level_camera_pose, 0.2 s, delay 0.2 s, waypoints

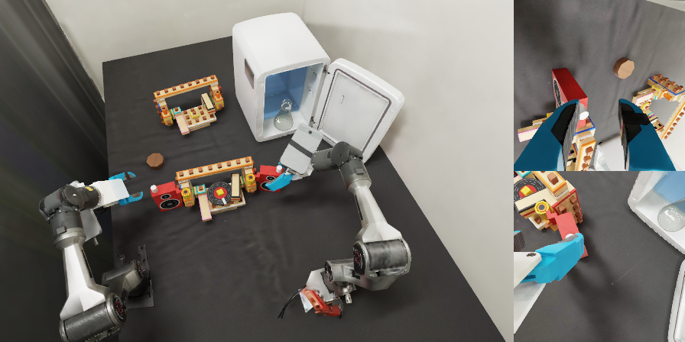R 77 877 503, -52 79 33, 49 -3 87, 85. L -370 840 441, 8 83 55, -40 -48 78, 45. Camera 1030, 1 86 51, 100 -1 0
R519719376448579533549497587085 L408710360508583555460452578045

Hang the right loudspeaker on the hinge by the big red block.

R522721383447575541562500579085 L408710360508583556460452578046
